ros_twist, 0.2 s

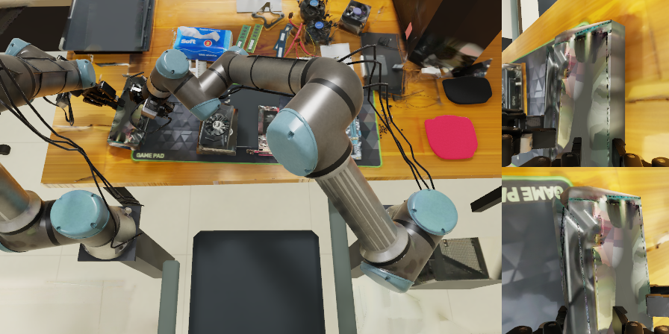R 389 344 62, 11 47 -88, 22 85 48, 46. L 405 433 63, -10 -70 -71, 11 70 -70, 32. Camera -254 5 1121, 38 1 -92, 0 -100 -1

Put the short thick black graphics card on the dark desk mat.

right_twist: {linear: {x: -0.005, y: -0.059, z: -0.003}, angular: {x: 0.00, y: -0.03, z: 0.11}}
right_gripper: {position: 0.045}
left_twist: {linear: {x: -0.012, y: -0.057, z: 0.003}, angular: {x: 0.00, y: 0.03, z: 0.09}}
left_gripper: {position: 0.032}
